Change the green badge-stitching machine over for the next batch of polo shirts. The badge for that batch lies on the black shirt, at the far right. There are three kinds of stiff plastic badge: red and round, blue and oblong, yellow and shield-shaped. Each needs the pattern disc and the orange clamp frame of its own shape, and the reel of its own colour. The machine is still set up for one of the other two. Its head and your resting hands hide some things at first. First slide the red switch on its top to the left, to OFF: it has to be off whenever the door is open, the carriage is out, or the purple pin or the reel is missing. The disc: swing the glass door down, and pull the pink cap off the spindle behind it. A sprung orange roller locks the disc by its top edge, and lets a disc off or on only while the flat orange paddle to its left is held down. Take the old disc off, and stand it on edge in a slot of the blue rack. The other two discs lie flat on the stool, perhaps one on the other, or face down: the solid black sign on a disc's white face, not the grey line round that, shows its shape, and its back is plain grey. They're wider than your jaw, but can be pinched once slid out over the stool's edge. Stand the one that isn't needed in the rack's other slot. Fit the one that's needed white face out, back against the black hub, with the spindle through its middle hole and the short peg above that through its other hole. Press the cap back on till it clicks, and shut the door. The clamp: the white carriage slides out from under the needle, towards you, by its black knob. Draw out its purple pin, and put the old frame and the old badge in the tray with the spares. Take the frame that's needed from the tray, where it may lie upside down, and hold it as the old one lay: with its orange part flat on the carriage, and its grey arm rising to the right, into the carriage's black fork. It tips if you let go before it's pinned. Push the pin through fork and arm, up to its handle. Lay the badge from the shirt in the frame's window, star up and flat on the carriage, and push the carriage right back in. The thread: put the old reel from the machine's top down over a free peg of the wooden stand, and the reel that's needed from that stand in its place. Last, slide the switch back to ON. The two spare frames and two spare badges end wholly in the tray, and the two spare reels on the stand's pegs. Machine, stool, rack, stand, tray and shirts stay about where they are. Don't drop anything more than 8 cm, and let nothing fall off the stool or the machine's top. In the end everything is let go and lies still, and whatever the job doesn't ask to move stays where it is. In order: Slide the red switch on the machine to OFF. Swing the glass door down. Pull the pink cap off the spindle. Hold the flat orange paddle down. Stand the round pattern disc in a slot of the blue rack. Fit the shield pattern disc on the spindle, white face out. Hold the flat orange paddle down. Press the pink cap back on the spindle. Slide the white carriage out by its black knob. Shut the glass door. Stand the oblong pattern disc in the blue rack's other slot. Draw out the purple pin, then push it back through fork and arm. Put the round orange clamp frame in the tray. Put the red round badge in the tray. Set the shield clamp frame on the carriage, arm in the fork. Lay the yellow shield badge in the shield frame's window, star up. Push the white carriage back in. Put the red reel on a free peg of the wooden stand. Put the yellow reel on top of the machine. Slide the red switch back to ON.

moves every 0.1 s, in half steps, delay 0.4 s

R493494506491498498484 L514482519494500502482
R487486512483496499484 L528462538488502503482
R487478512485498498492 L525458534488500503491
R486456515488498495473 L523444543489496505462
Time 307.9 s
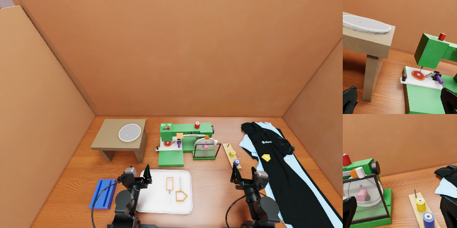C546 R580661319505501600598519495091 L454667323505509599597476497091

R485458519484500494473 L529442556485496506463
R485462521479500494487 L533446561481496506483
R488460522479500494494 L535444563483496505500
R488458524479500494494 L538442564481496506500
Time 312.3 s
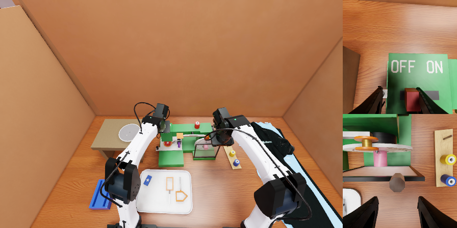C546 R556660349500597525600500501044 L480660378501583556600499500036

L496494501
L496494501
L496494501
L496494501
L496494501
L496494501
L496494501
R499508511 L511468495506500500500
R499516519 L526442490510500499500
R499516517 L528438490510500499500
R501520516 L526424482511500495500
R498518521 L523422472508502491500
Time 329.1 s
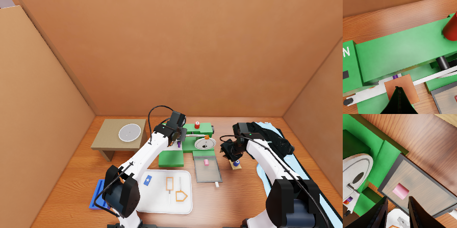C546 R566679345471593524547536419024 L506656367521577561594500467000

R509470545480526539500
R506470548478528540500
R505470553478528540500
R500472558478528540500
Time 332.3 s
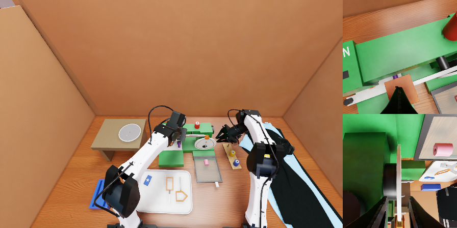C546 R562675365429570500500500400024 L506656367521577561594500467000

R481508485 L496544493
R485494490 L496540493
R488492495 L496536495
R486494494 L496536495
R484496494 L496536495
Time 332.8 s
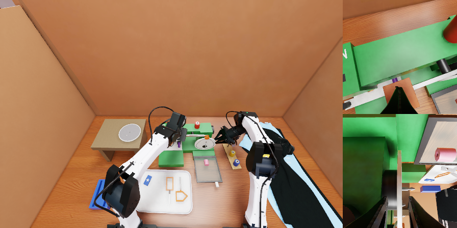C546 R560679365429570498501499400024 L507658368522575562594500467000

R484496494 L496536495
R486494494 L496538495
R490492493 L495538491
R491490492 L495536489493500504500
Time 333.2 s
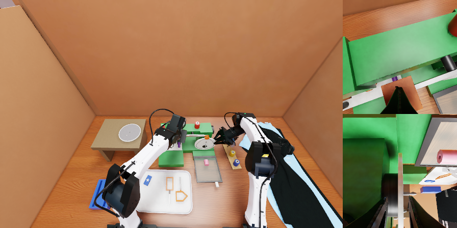C546 R559681366429570498501499400024 L507661368522576562594500467000

R493488492 L495534489493500504500
R495488491 L495534489493500504500
R495486491 L495532489493500504500
R495486491 L495532489493500504500
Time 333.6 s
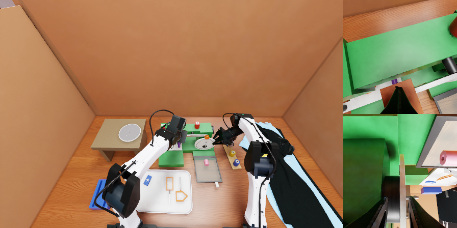C546 R557683366429570499501499400024 L507662368523574563594500467000

R496484493 L495528489493500504500
R497482497504500499476 L498522492
R499488498504500499476 L498516494
R500496500502500499494 L501512496
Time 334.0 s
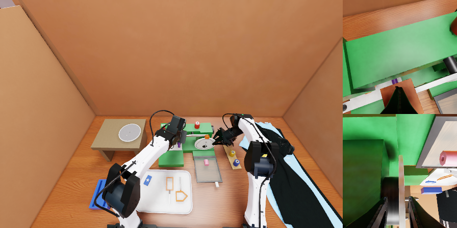C546 R557683366429570498501498400024 L507663368522575563594500467000

L501510496
L501506498
L501506498
L501506498
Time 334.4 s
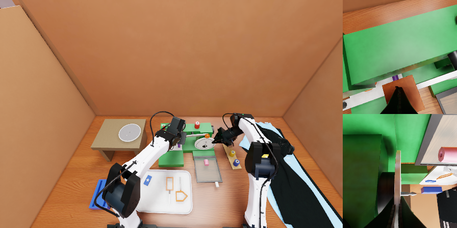C546 R556681365429570499501500400005 L506665367521576562594500467000

L501506498
L501506498
L501506498
L502506499
L502504499
L502504499
L502504499
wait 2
R505500488
R508500479502502499496
R509500468
R510500464
R508500462
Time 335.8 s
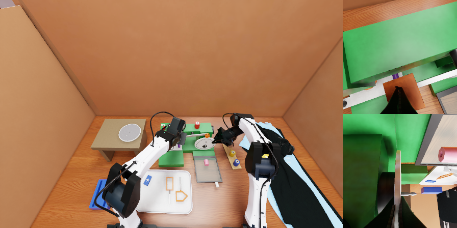C546 R556681365429570499501500400005 L506666367521576561594501467000

R508500464
R509494466 L501478502501500498500
R507490469499502502496 L504452505505500496500
R509488468 L505424509509500495500
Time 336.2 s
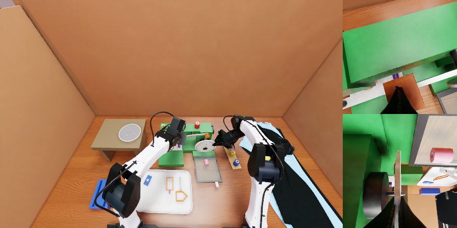C546 R556681360430571500501501400005 L506666367521576561595501467000

R509488468 L508402514512500492500
R489480464501496504496 L496390507514500492500
R470474461504488505496 L482384501515500494500
R470478469504488505496 L480394504516500491500
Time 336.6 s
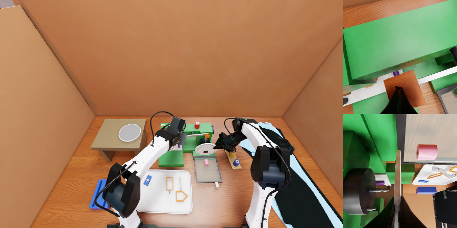C546 R556680354430571499501500400005 L505665366520578560595501467000

R450480471507484508496 L469394493521502492514
R437482469507480508496 L453406468517506495513
R427480465509476510496 L438410452516506499509
R421484467511476509496 L434404446518508499500
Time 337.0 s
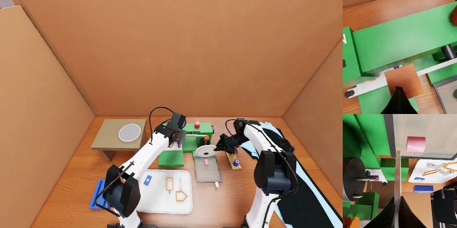C546 R554675349430571500503503400005 L505659364518580556594502467000

R422490469511476509496 L439404447520510498500
R419494465509476510496 L439404447522512498500
R447500476504484507496 L454416465522508498500
R446504478504486507496 L456420463522510498512
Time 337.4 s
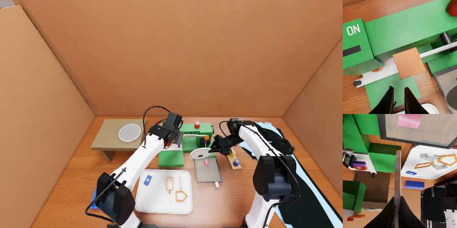C546 R544671344428569496514508401005 L499654358519582555593503464013

R437508479504484507496 L450428452519512501512
R422508469504480507496 L442426438520514503506
R445506475500486506496 L458424458523510500500
R448512478499488504496 L462434455523512500513
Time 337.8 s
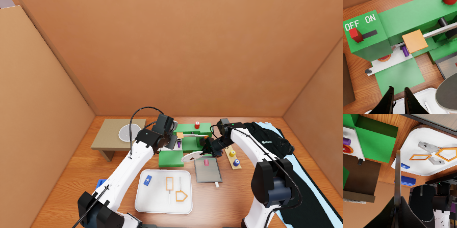C546 R532669339427568492526516405005 L492647349520581556592505460016

R438518481499486504496 L459450445521516502513
R424524474499480504496 L450454429520518505507
R446524478497486503496 L463446451523514501500
R446520487499486504496 L473460452524518503500
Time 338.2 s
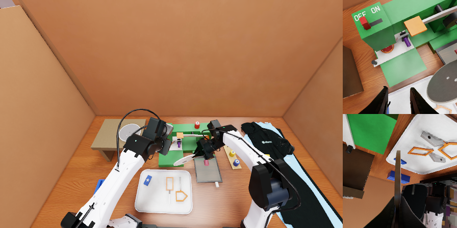C546 R521670336426566488535523409005 L486643340521580556589508455028

R437516491501486504496 L479484444523522506500
R419512488506480505496 L480496431523528508500
R434512496503484503496 L485480448524522503500
R445512497501488504496 L492488452526526505500
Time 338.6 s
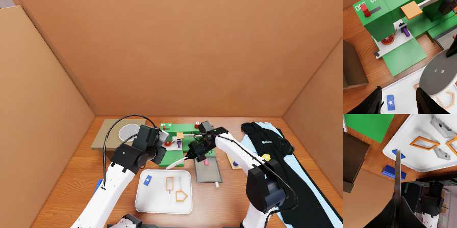C546 R510669332426565484544529415005 L481642331523580556585512449038

R450512494501488502496 L498508451526528509500
R451512489501486502496 L498514451526530511500
R463514496498490501496 L493504454528528511500
R479516508 L488496460526526509500
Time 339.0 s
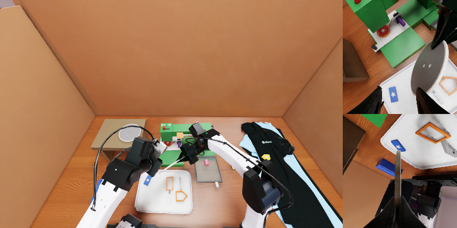C546 R500669329426564480551535421005 L477647321524579556579517441038

R488516516 L485490465523524508500
R490516515 L488486474521518506500
R490516515 L489486484520516505500
R493514510 L487484491521514502500
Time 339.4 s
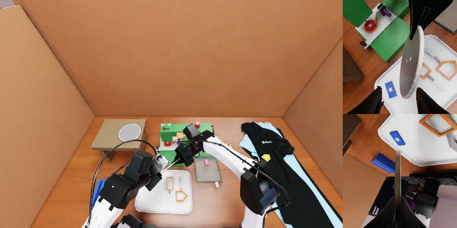C546 R495668325427564477556537425005 L478655311528579554567524430038

R496506507 L492486500519510501500
R497500503 L500482508518506499500
L505478515517504495500
L506478519519502494500
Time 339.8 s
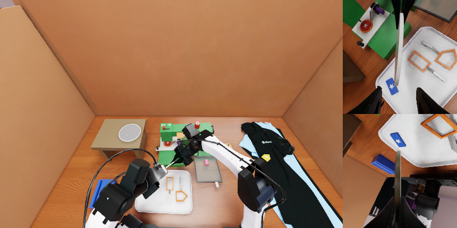C546 R494670327427564476556535425005 L476657306530578555559530425038

L506480519517502495500
L505480517515502495500
L504476513515502495500
L501472512515502495500
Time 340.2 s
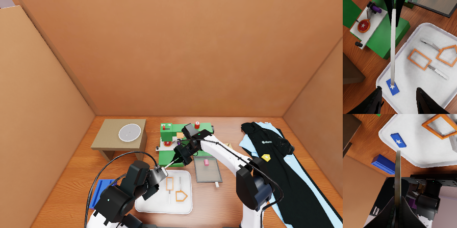C546 R493670327427564475556535425005 L476660307530578555557532424038

L501468510517502495500
L501468510517502493500
L500468508517500493500
L500468508515500494500
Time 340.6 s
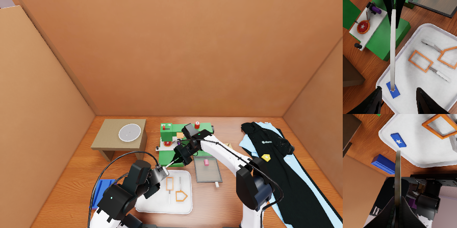C546 R493670327427563475556535425005 L477661308530578555556532424038

L499472504513500496500
L499478504510500497500
L499482504506500498500
L499486504
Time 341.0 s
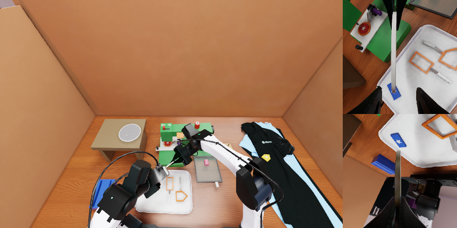C546 R493670327427563475556535425005 L477661308531577556556533424038

L499488504
L501488504
L501490502
L501494502
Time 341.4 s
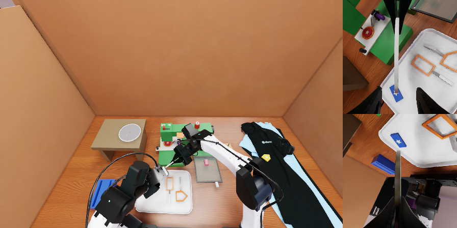C546 R493670327427563475556535425005 L477659308532574559556535425038

hold
hold
hold
L503512510
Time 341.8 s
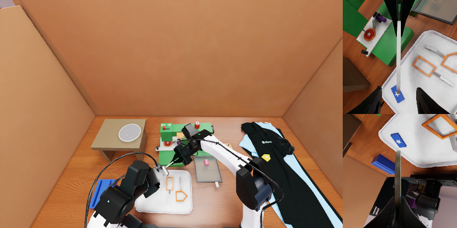C546 R493670327427563475556535425005 L477657309533573560556536425038

L508522519
L510534520
L510548514492500502500
L506550507490500503500
L504544501490500503500
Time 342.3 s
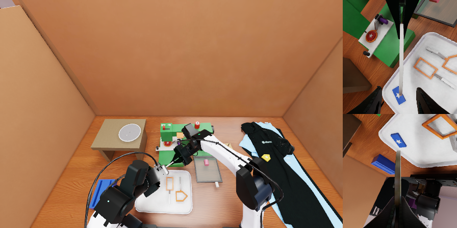C546 R493670327427563475556535425005 L478656310533572561556537426038

L504540499492500502500
L504538501492500502500
L504540501492500502500
L505542503492500502500
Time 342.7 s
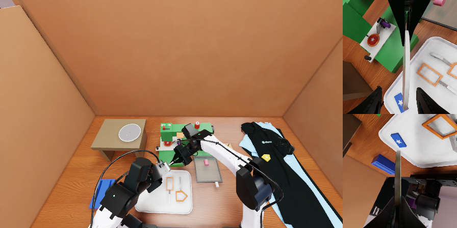C546 R493670327427563475556535425005 L479659314533571562557537427038

L504542501492500502500
L501538496490500503500
L500532492490500503500
L500528492492500502500
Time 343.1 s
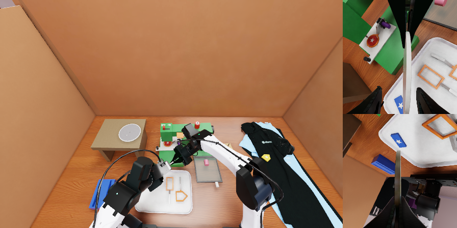C546 R493670327427563475556535425005 L480660316534571562557538427038

L499528490492500502500
L499526490492500502500
L497526490492500502500
L498522492494500502462
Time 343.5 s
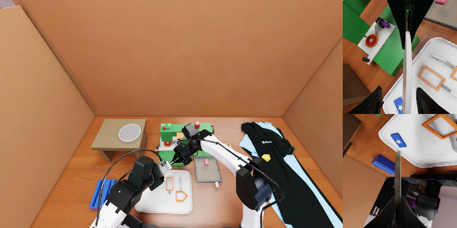C546 R493670327427563475556535425005 L481662317533571562557537427038

L500514494496500499462
L501508496498500499487
L498504501
L498504501
L498504501
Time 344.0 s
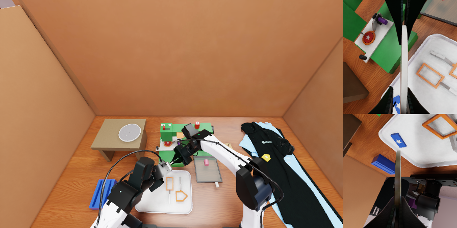C546 R493670327427563475556535425005 L481665316533573560556536426009

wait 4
R502498499501500502526
R502498499501500502526
R502498499500500500517
L501490502
L501490502
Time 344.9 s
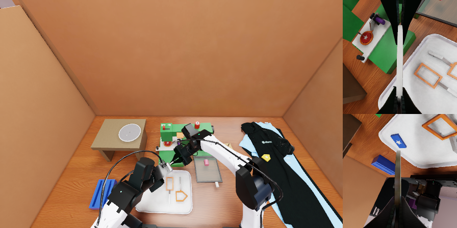C546 R493671327427564475556535425009 L481665316534573559556535425004

L501490502
R523482508502502499500 L501490502
R546462514 L501490502
R543456519507502502500 L501490504
R536454525523494508520 L501490504
R531460512533484507520 L501490504
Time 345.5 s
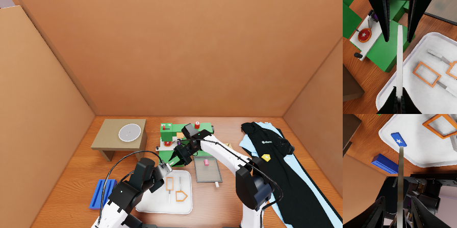C546 R493670327427563475556535425029 L481667315533574559557534425004

R523478500540476507528 L477472500503494497497
R515494494546472507520 L454456499503486495497
R512502492534478503510 L463462501503488495497
R513512488529480500520 L459472495500488492497
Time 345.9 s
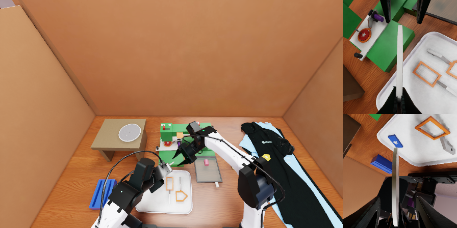C546 R499668328428564474557534426044 L481666315533574559557534425004

R512516490527482500520 L444492487492486494497
R514516490529482500509 L433498484488482493497
R511512488531480499500 L435494486490484493497
R511512488533480499500 L436494488491486492497
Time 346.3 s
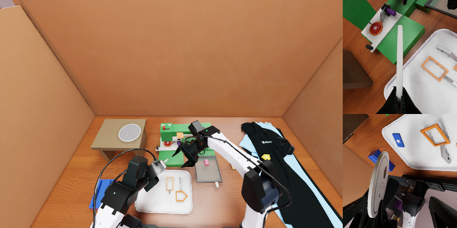C546 R501665327428565477563549440073 L473662316527574561563534430004

R511512486531478499500 L440494488491488492497
R510514485531478499500 L440494488492490494497
R508514485532478501500 L439496491490490493497
R508514485531478499500 L439498491492490494497
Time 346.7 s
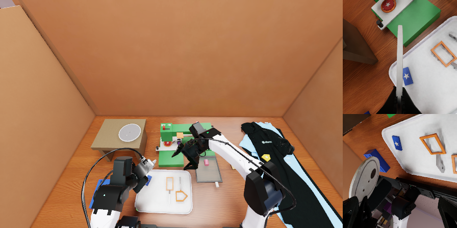C546 R502667326429567479567557453087 L459662313518579559575528440004

R508514483531478499500 L437496491492490494497
R508514485533478499500 L435496492492488494497
R508516485531478499500 L434496494492488494497
R508514485531478499500 L433498493492486494497
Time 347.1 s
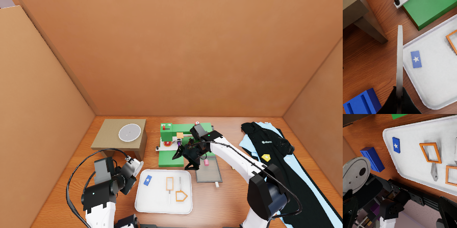C546 R503669325430569482570564469087 L445662310510584554584522450004

R510516485531478499500 L431498491492486494497
R510514485531478499500 L433496491492484494497
R508514485531478499500 L430496489492482494497
R508516485533478499500 L428498488490480495497
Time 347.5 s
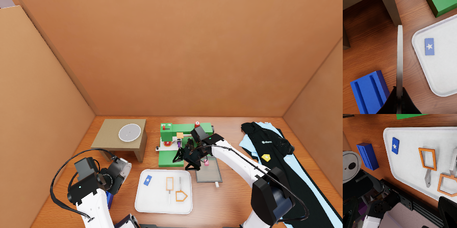C546 R504670324430570485572568487087 L431662308505588548590516460004

R508516485531478499500 L427500486488480495497
R510516485531478499500 L425502487488478495497
R508516485531478499500 L423502485488476495497
R508516485531478499500 L427502484488476493497
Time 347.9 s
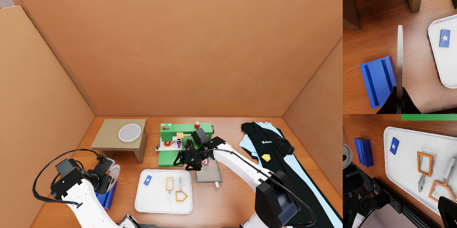C546 R505671323430571488571570504087 L418662305502591542595511471004

R510516485533476499500 L426502482486474494497
R511518482537474499500 L422504483486472494497
R508516485529480500500 L446504487490478495497
R508516485531478499500 L469522488491482492497
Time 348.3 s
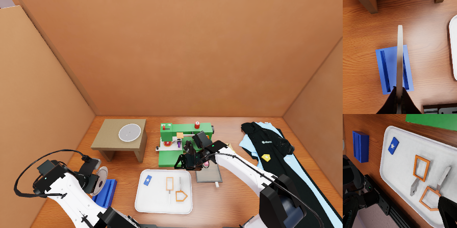C546 R506673321430571492568569523087 L404661303498593536598508484004

R508518485535476498500 L483536491493486490497
R511522480539472499500 L491556492495488489497
R511520482539472499500 L498566494497490490497
R510516485531478499500 L514560492497492488497
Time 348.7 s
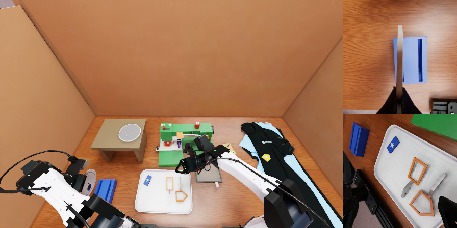C546 R506674320430571496563566541087 L392662301496596529600507494004

R508518485531476499500 L517540493499494488497
R509520483535474500500 L512524497499494490497
R511522480539470499500 L510520497500496492497
R511522480542470500500 L510520497500496492497
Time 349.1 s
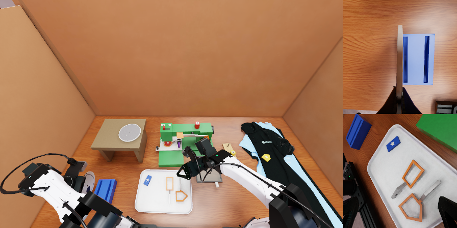C546 R507676318429570500555556562087 L390669300496596526600505497004

R509520483544470500500 L510520497500496492497
R511522482542470500500 L510520499500496492497
R513522481542470500500 L510516499500496494497
R514522483542470500500 L506510500500496494497
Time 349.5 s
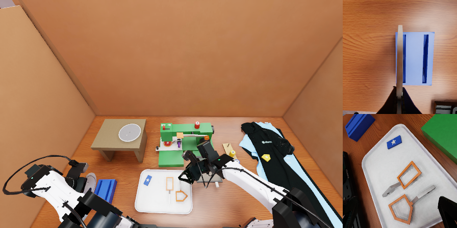C546 R508678317427568503546546576087 L390669300496597526600504498004

R513516486529478500500 L504504501
R511516486529478500500
R510516485534476501500
R510514485525482501500
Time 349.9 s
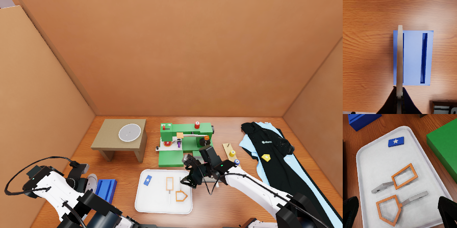C546 R509680315425566507533528590087 L391671299498597525600502499004

R505508490523482501500
R501502496524482503500
R501504496518486503500
R504508493509492502500
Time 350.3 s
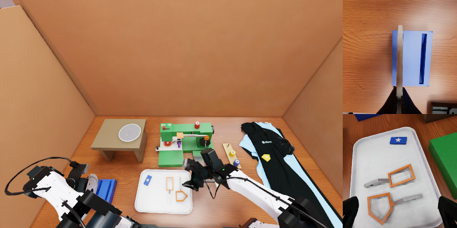C546 R510681314424564509521512597087 L391672299499597525600501500004

R506508492
R507508494
R507508494
R507508494
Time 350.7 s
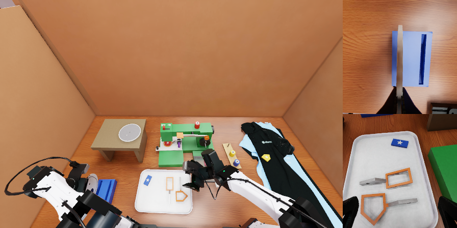C546 R510681314422562510513501599087 L391672300499597526600501500004

R505506496
R504502499
hold
hold
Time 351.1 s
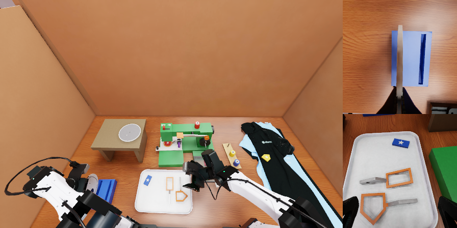C546 R510681313422562509512500599087 L391672299499597525600501500004

hold
hold
L501506502501502504497
L502512501
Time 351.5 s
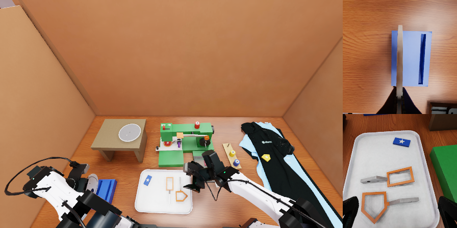C546 R510682313422562509512500599087 L391672299500597525600500500004

L505516503502502506497
L505512503502502508497
L503504503502502508497
L501496502502502508497
L499492502502500506497
L501492502502500506497
